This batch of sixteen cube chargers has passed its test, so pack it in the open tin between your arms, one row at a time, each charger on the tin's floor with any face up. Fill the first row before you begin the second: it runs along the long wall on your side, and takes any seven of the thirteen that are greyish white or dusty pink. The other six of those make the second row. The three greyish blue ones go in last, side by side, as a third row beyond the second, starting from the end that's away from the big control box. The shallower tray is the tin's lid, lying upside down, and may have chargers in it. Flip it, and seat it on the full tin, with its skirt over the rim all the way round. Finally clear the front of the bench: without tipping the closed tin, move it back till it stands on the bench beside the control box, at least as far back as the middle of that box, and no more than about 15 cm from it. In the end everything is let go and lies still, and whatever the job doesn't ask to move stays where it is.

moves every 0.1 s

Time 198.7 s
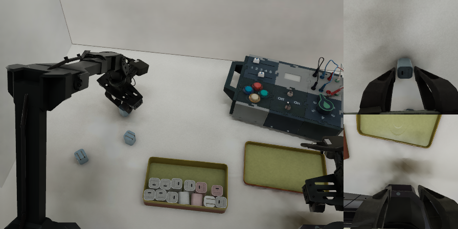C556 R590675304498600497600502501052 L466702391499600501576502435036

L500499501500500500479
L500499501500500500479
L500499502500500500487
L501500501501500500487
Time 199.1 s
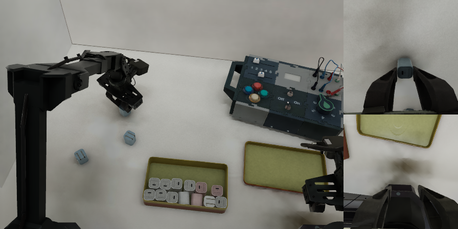C556 R590675304498600497600502501052 L466702391499600501576501435029

L500500501500500500487
hold
L500499500
L500487499
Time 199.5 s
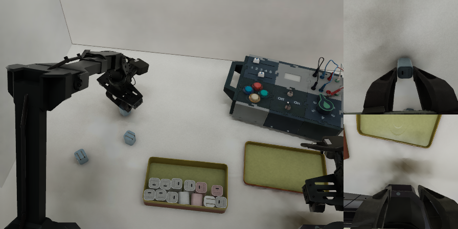C556 R590675304498600497600502501052 L466702391498600500576501435029

L500475500
L502465498502496503490
L504459496505492505490
L512467484505490507490
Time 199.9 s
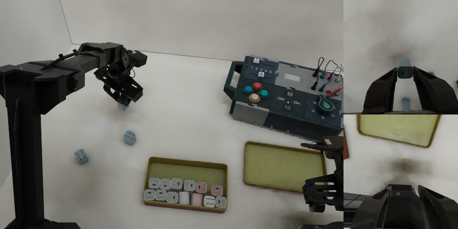C556 R590675304498600497600502501052 L466692390494600502581506442029

L518479471504491508490
L521489463503492507490
L521493461503493507490
L516496468502494505490
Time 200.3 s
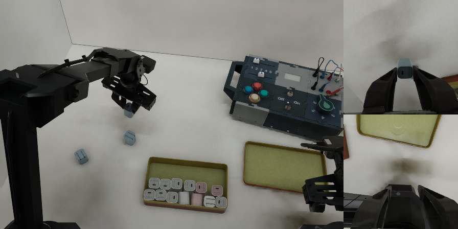C556 R590675304498600497600502501052 L474688379486599504587515452029

L515497468502494505490
L515497465502493506490
L515498469502495506490
L517499467502495506490
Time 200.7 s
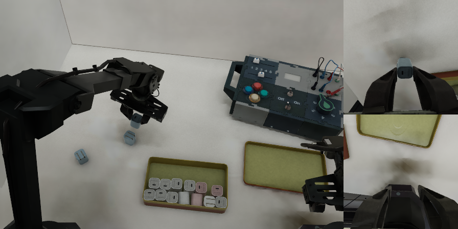C556 R590675304498600497600502501052 L480687369479598506590521461029

L516499464502493506490
L513499468501494506490
L513500466501495506490
L513501464502493507490
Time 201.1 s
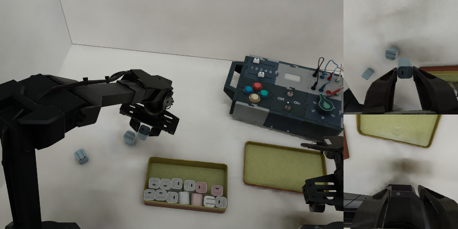C556 R590675304498600497600502501052 L486687359473596506592528471029

L512501467501494506490
L512501469501496506490
L509502472501495505490
L507503474501495505490
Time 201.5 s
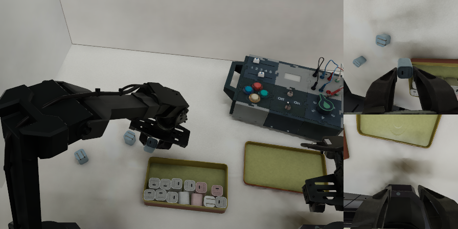C556 R590675304498600497600502501052 L491688349468595506592533479029

L506503477501497505490
L503502483500498504490
L501502485500498504490
L500503487500497504490
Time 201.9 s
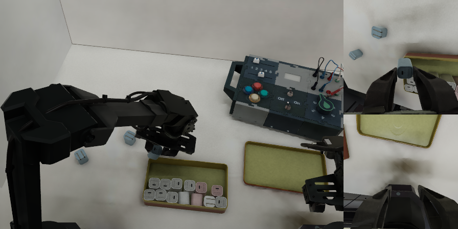C556 R590675304498600497600502501052 L494687345465594506592535484029

L500504486500497505490
L500504487499497505490
L499505488499498505490
L500505489499497505490
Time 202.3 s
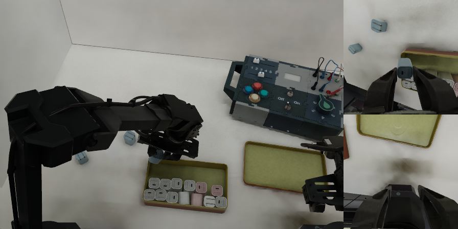C556 R590675304498600497600502501052 L495687341462592505592538488029

L500505490500498504490
L500505493500499503490
L498504495
L497505496
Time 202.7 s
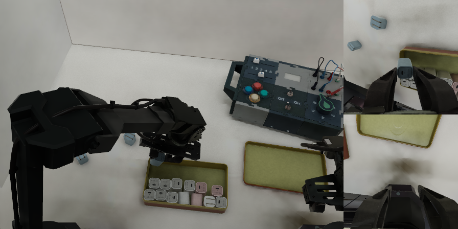C556 R590675304498600497600502501052 L496687340461592505591539490029

L497505496
L496505497
L496505497
L497504497
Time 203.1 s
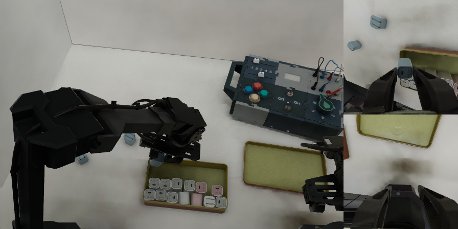C556 R590675304498600497600502501052 L496688340461592505591540489029

L498502497
L498501498
L498501498
L498501499
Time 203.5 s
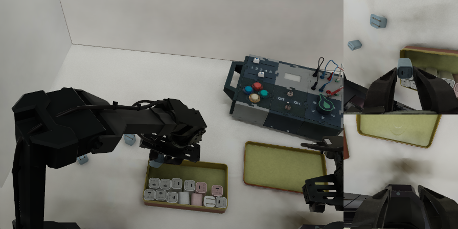C556 R590675304498600497600502501052 L495688339460591505591541489029

hold
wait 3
L503505496500499500490
L506510491
L505510494
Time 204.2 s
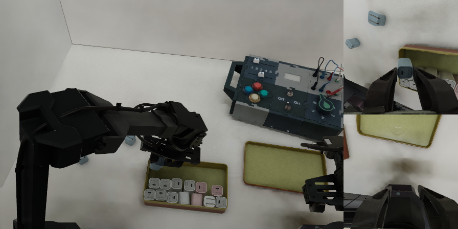C556 R590675304498600497600502501052 L496690338459591504591541490029

L501509498
L500512501
L499517501
L499520501
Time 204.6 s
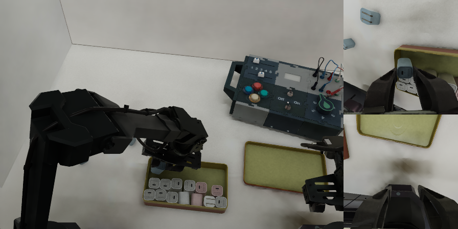C556 R590675304498600497600502501052 L496695337459591504591541489029

L499521501
L499516501
L500512501
L499506501
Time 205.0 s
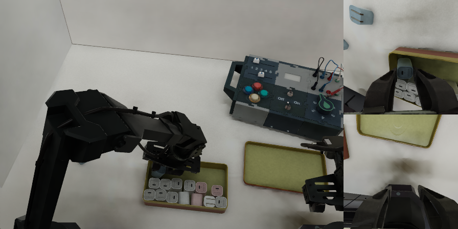C556 R590675304498600497600502501052 L496700337459591504591541489029

L500503501
hold
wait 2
L499501501
L500501501500499500514
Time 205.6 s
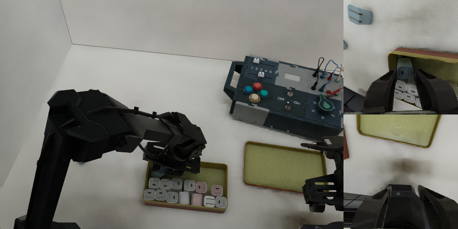C556 R590675304498600497600502501052 L496701337459591504591541489030

L499500501500499500512
L498495502500499500508
L496489503
L490490504500499500507
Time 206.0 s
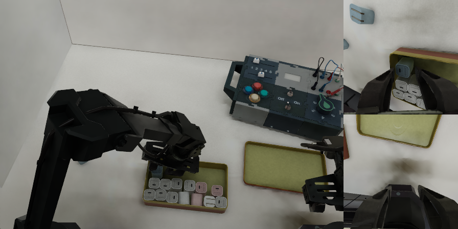C556 R590675304498600497600502501052 L495700337458591504590542490041

L486492504500500499507
L486494503500500499510
L489495502501500499507
L495495501
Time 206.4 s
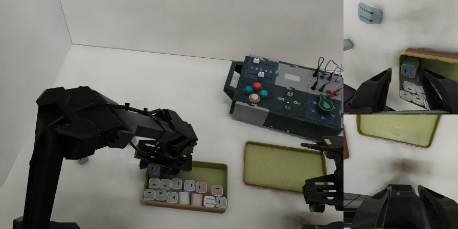C556 R590675304498600497600502501052 L491700338458591503590542490052

L500495500
L502495500501500499509
L503495500501500499509
L504479500501500499505
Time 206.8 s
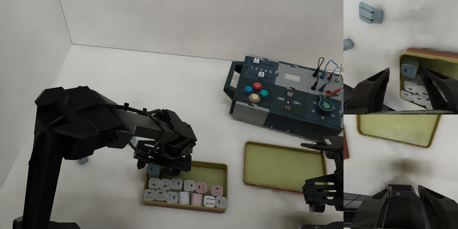C556 R590675304498600497600502501052 L490699338458591503590542490060

L504464500
L494470504499507495500
L485484507497515492500
L472494509496517491491
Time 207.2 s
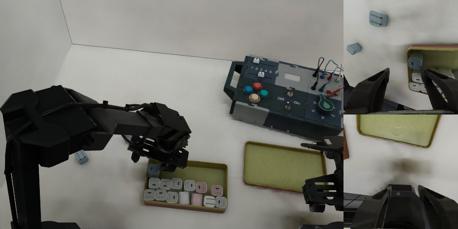C556 R590675304498600497600502501052 L487692338463593505590537478059

L463496511496515492491
L470496509498511494495
L469497509498511494500
L466498509497514493500
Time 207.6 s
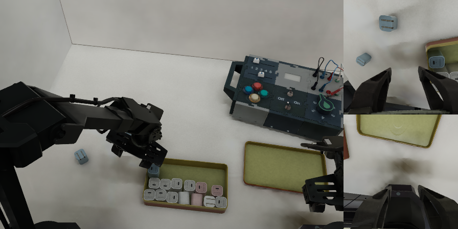C556 R590675304498600497600502501052 L475692342471595506587529461053

L470497508498511493500
L469497508498510493500
L467498508498513493500
L471498508498510494500
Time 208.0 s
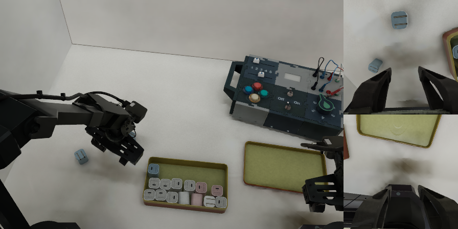C556 R590675304498600497600502501052 L463691345479598506582521446053

L469500509498510494500
L468501508497513493500
L471500507498510494500
L473501507498508494500
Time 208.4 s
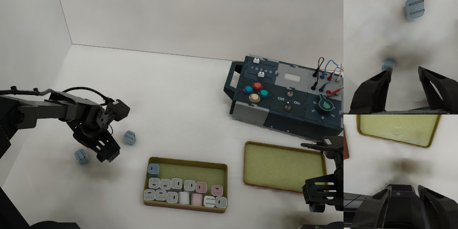C556 R590675304498600497600502501052 L452692347486599505573513433053

L477502507499508494500
L478503507499507495500
L480503506499506496500
L488503505499504497500
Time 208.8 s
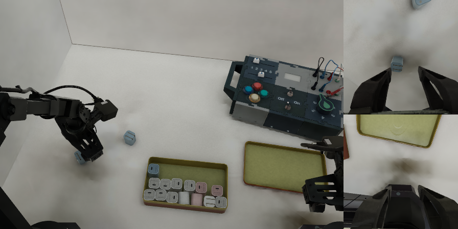C556 R590675304498600497600502501052 L444693348492600503567508426053

L491502506499504497500
L492501507499505496500
L491501507499505496500
L492501507499504497500
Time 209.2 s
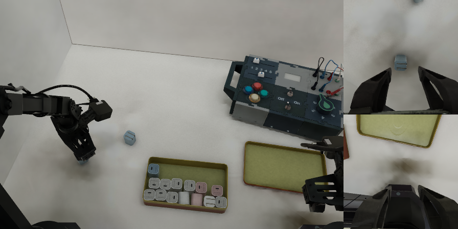C556 R590675304498600497600502501052 L441694349496600502562504421053

L493501507500504497500
L493502506499505497500
L493501506500504497500
L496500505
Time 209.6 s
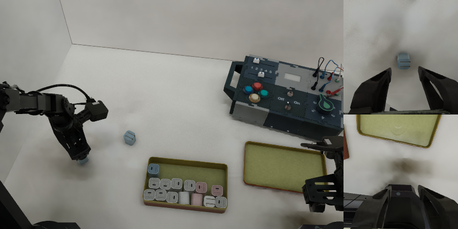C556 R590675304498600497600502501052 L438694350498600501557502418053

L499500505
L500500505
L500499505
L500500503
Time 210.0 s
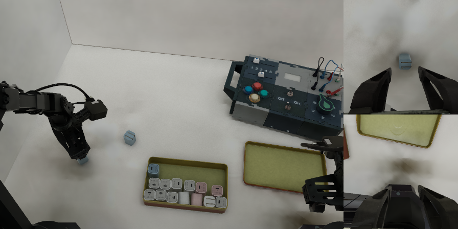C556 R590675304498600497600502501052 L438694350499600501557501418053

hold
hold
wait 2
L501505498
L502510497500499500500
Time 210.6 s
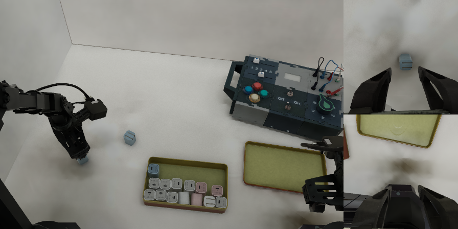C556 R590675304498600497600502501052 L438695351499600502557502418053

L501516496499499500495
L501521495499499500495
L501518494499499500493
L501514494
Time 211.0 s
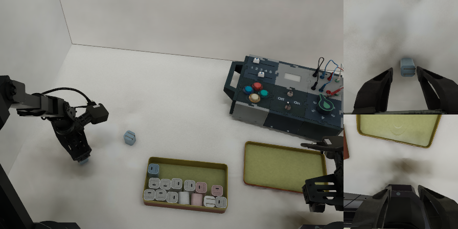C556 R590675304498600497600502501052 L438700352499600502557502418046

L501508494
L502505493
L502503494
L502503493
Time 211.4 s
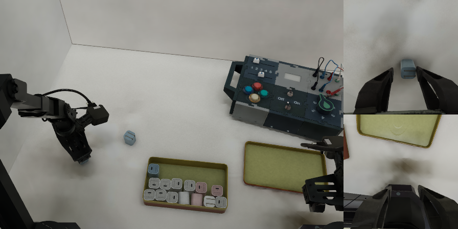C556 R590675304498600497600502501052 L438702352499600503557503418044

L502502493
L502502493
L502502495
L501501498
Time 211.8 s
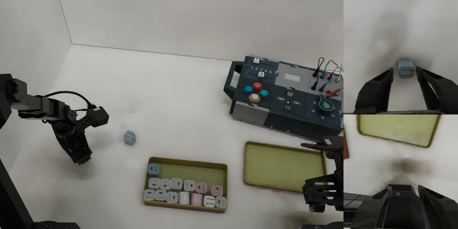C556 R590675304498600497600502501052 L438702350499600502558502419044

hold
hold
L500500499499501500494
L500500500499501500494
hold
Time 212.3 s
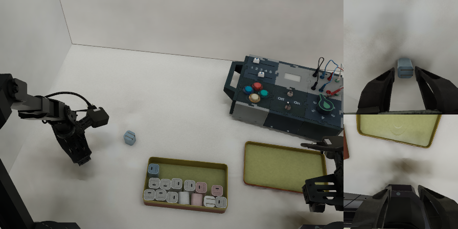C556 R590675304498600497600502501052 L438702350499600501558501419039

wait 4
L500499502
hold
L500499502
hold
L500500501501500500476
L500500500501499500476
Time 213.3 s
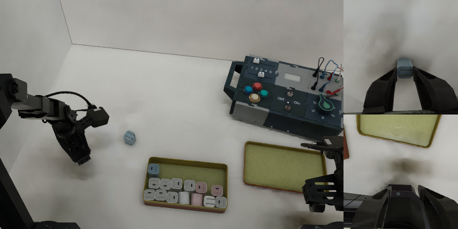C556 R590675304498600497600502501052 L438702350499600501558501418029

L501500499500499500487
L501500499500500500487
L501500499500500500487
L501499499
hold
L501486499
L501474500
L504466499502494503490
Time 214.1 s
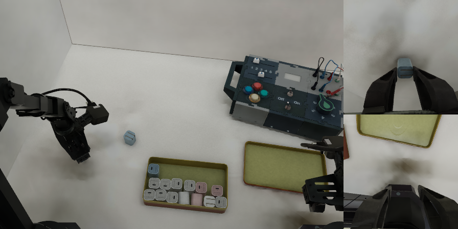C556 R590675304498600497600502501052 L438697350499600501559501419029

L508464499503488506490
L522473496504486507490
L532482492504486507490
L524491493502492505490
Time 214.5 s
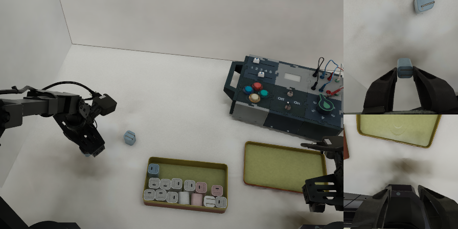C556 R590675304498600497600502501052 L447689349491599505572510431029

L524495494502494505490
L527497493502490505490
L532497493503491505490
L535497492503492505490
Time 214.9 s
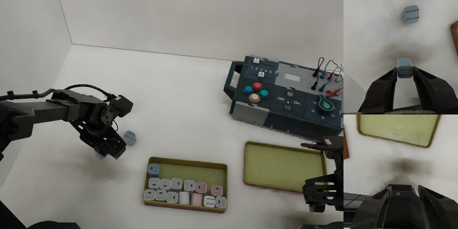C556 R590675304498600497600502501052 L458688346485599506580516441029

L535498493503490506490
L533498496502491506490
L535499496502491506490
L537499496503490506490
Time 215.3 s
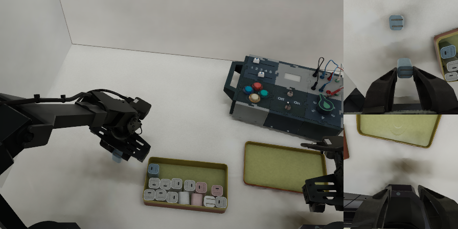C556 R590675304498600497600502501052 L470687343478597506586523454029

L535499497503491505490
L536499497503491505490
L537500497503489506490
L535499497503490506490
